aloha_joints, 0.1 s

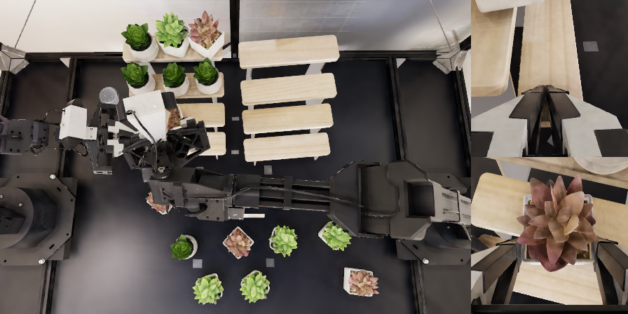R joints -5 50 -45 -44 75 78, 188 130 134, 67 15 -73, 25 -97 3, 50. L joints 68 13 67 -109 64 170, 171 205 65, 3 -92 -38, -100 -3 -1, 0. Camera -4 -4 713, 21 0 -98, 0 -100 0
[1.188, 0.230, 1.168, -1.902, 1.111, 2.975, 0.00, -0.081, 0.873, -0.791, -0.762, 1.312, 1.367, 0.86]

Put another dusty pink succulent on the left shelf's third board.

[1.186, 0.240, 1.180, -1.900, 1.091, 2.969, 0.00, -0.080, 0.887, -0.858, -0.765, 1.309, 1.336, 0.50]
